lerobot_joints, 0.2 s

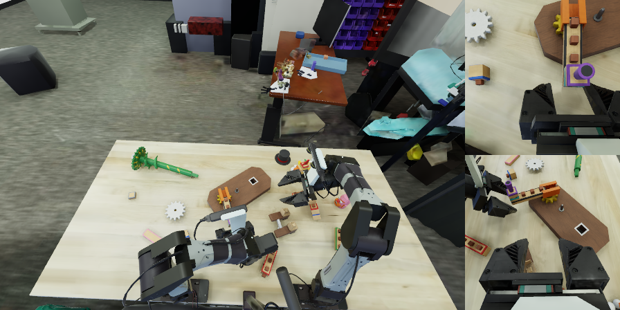R joints -7 107 89 -84 -59 -105, 331 -123 164, -1 87 -50, 100 1 0, 58. L joints -68 89 49 -50 -46 -86, 218 75 60, 67 27 -69, 33 -94 -4, 59. Camera -58 76 865, 63 1 -78, 4 -100 2
{"right_j1.pos": -7.1, "right_j2.pos": 107.4, "right_j3.pos": 88.6, "right_j4.pos": -84.2, "right_j5.pos": -59.0, "right_j6.pos": -105.4, "right_grip.pos": 62, "left_j1.pos": -68.0, "left_j2.pos": 88.6, "left_j3.pos": 48.8, "left_j4.pos": -49.7, "left_j5.pos": -46.2, "left_j6.pos": -85.7, "left_grip.pos": 63}

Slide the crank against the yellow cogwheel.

{"right_j1.pos": -7.1, "right_j2.pos": 107.4, "right_j3.pos": 88.6, "right_j4.pos": -84.2, "right_j5.pos": -59.0, "right_j6.pos": -105.4, "right_grip.pos": 62, "left_j1.pos": -67.7, "left_j2.pos": 89.2, "left_j3.pos": 49.8, "left_j4.pos": -47.0, "left_j5.pos": -50.4, "left_j6.pos": -86.5, "left_grip.pos": 64}
